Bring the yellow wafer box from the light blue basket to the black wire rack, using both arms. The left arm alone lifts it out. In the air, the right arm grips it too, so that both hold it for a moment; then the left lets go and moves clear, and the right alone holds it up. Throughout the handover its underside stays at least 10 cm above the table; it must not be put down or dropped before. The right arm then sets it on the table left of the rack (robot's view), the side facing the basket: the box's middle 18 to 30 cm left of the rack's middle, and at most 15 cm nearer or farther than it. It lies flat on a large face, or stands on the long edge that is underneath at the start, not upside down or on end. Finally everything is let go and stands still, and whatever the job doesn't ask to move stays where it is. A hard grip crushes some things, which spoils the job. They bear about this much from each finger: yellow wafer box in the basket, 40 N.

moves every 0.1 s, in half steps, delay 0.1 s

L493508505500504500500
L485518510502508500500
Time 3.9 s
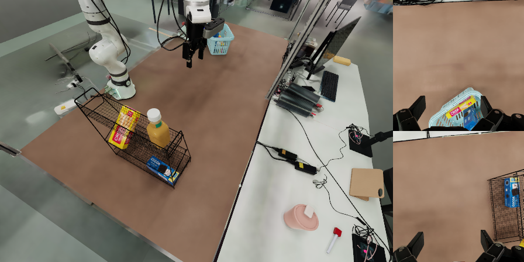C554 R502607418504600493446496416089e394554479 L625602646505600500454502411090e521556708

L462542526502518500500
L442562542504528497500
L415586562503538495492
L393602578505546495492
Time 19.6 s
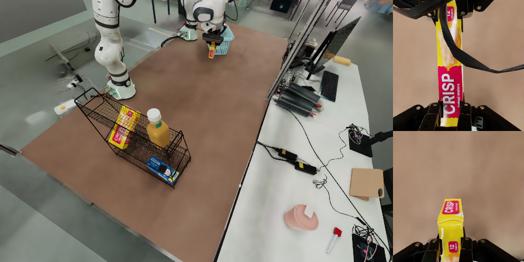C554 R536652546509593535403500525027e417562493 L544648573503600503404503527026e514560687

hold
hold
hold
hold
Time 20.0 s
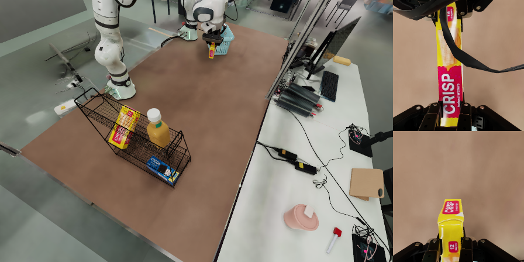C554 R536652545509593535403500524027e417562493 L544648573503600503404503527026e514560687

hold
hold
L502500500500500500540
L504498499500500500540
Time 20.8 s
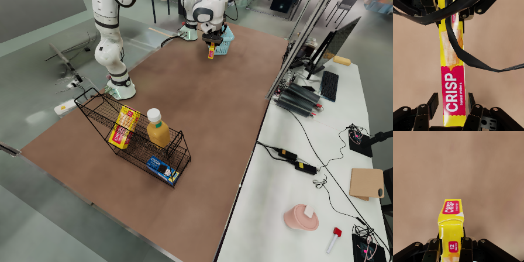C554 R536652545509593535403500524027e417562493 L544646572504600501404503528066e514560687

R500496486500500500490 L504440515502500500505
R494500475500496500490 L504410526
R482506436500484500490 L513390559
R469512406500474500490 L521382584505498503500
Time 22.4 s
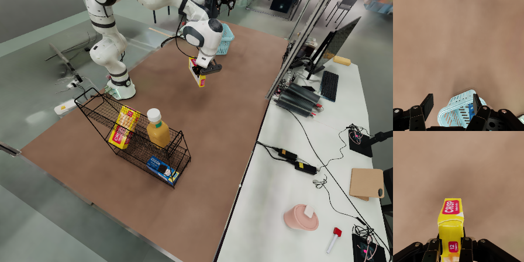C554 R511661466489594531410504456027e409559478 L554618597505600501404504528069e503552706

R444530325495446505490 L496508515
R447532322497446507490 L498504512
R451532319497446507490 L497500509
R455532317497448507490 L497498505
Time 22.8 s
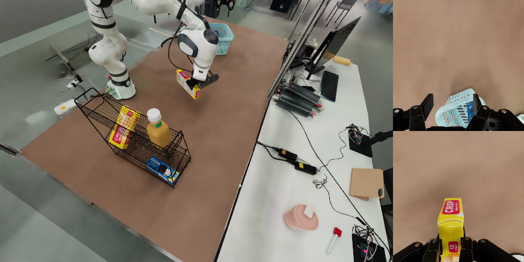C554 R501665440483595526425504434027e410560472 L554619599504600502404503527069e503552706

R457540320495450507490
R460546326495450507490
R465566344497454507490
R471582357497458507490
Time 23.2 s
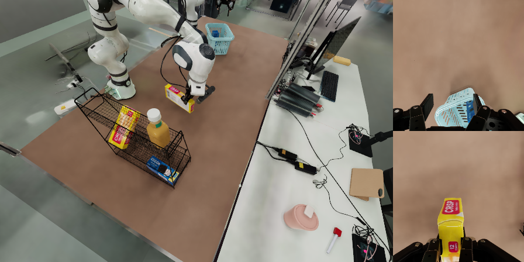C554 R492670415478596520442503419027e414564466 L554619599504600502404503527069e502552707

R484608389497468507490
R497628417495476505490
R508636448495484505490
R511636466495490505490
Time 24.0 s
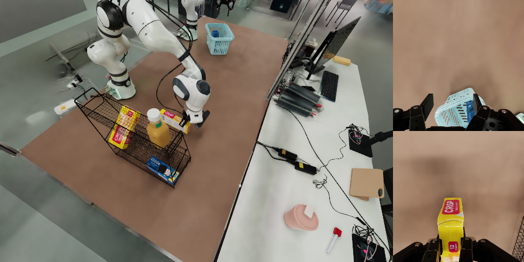C554 R489701402474595517452503412027e425575456 L554619599504600502404503527069e502552707

R506550487496494503490
R506544487496494503490
R506534489496494501490
R506526489496494501490
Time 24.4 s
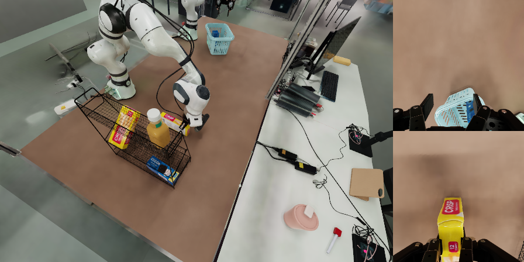C554 R489705402474595517452502412027e426577454 L554619599504600502404503527069e502552707

R506522489496494501490
R506522489496494501490
R505522491496494503490
R505522491
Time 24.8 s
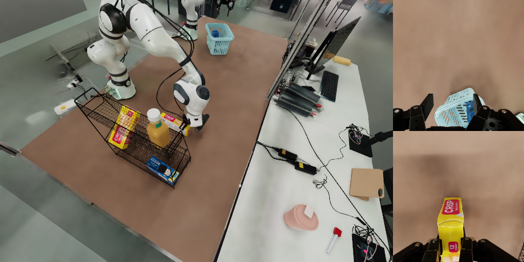C554 R489705402474595516454502411027e427577454 L554619599504600502404503527069e502552707

R505522491
R505522491
R505522491
R505522491
R505522491
R503512495498500500540
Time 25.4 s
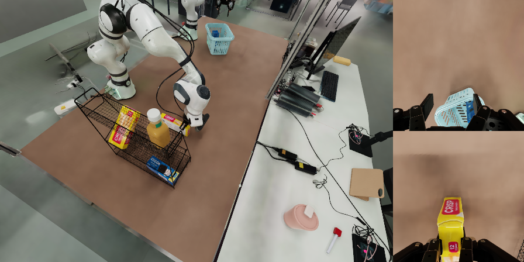C554 R489705401473595515454502411027e427577454 L554619599503600503404503527069e502552706

R500500500498500500540
R500498500498500500540
R500496500498500502533
R500482500498500502523
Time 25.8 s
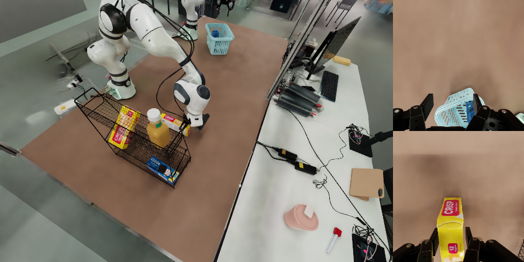C554 R489705401474595515454502411053e427577455 L554619599503600503404503527069e502552706

R502470498498500502514
R506432497498500502505
R507396495
R508364497
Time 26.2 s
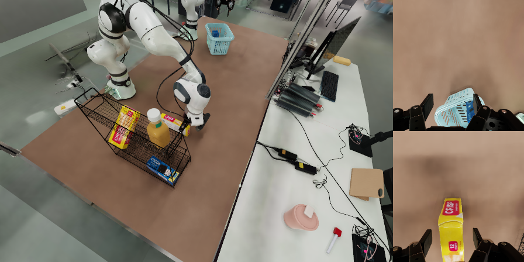C554 R491701401474596515454501411068e425575455 L554619599503600503404503527069e502552706

R506348497
R504362497
R500382498
R496418499
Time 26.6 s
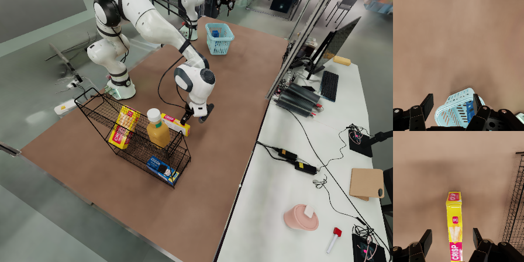C554 R493680400476596514455502411068e421571458 L554619599504600502404503527069e502552706

R494444499501500506500
R492468501501500506500
R490482502501500506500
R490488502501500508500
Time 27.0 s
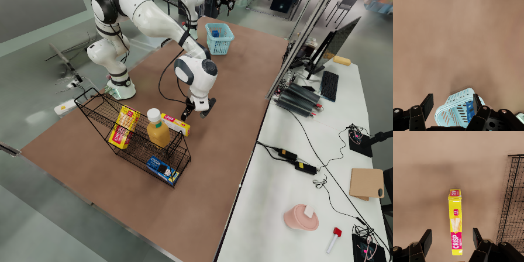C554 R494675399476596514455502411068e420570459 L554619599504600502404503527069e502552706

R490488502501500508500
R490488502501500506500
R492488499499500506500
R494490499
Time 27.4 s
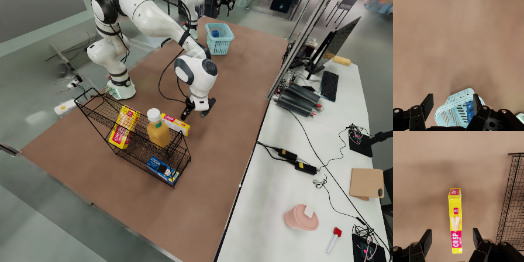C554 R493674400474596515455502411068e420570459 L554619599503600502404503527069e502552706

R496494501
hold
hold
hold
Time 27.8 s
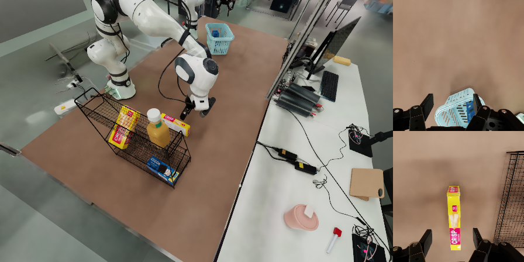C554 R492673400473595514455501411068e420570459 L554619599503600502404503527069e502552706

hold
hold
hold
hold
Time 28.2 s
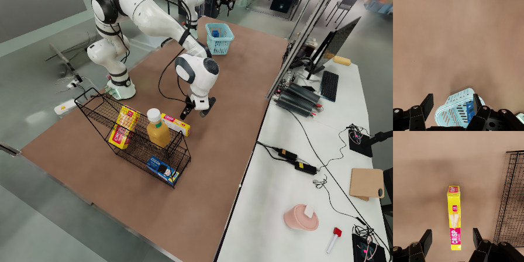C554 R493673400473595514455500411068e420570459 L554619599503600502404503527069e502552706

hold
hold
hold
hold
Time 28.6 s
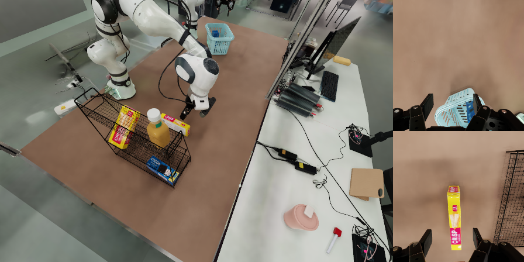C554 R493673400473595514455500411068e420570459 L554619599503600502404503527069e502552706

hold
hold
hold
hold
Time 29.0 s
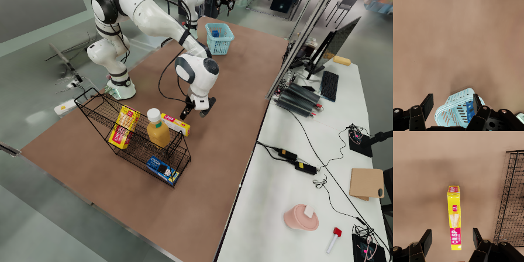C554 R492673400473595514455500411068e420570459 L554619599503600502404503527069e502552706

hold
hold
hold
hold
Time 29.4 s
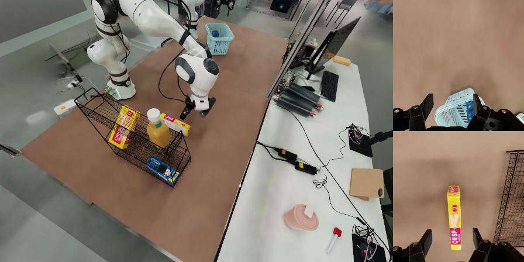C554 R492673400473595514455500411068e420570459 L554619599503600502404503527069e502552706

done
